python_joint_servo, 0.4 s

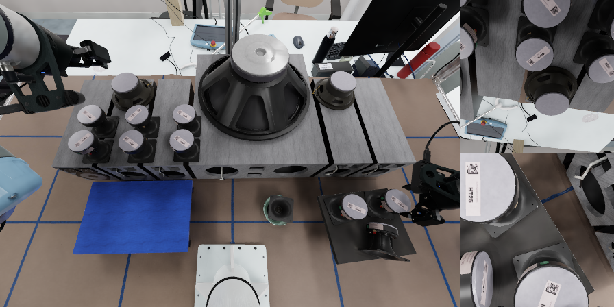R joints 47 -124 141 -72 120 -11, 247 -532 234, 0 0 -100, 90 -44 0, 87. L joints -57 -126 -141 -52 -93 115, 516 341 496, 59 16 -80, -27 96 0, 87. Camera 165 11 811, 39 -1 -92, -1 -100 1
right.servo_j([0.813, -2.162, 2.454, -1.249, 2.100, -0.183])
right.gripper.move(0.087)
left.servo_j([-1.003, -2.202, -2.452, -0.900, -1.631, 2.001])
left.gripper.move(0.087)

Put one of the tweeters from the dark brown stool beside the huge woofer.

right.servo_j([0.798, -2.150, 2.425, -1.221, 2.095, -0.205])
right.gripper.move(0.088)
left.gripper.move(0.088)
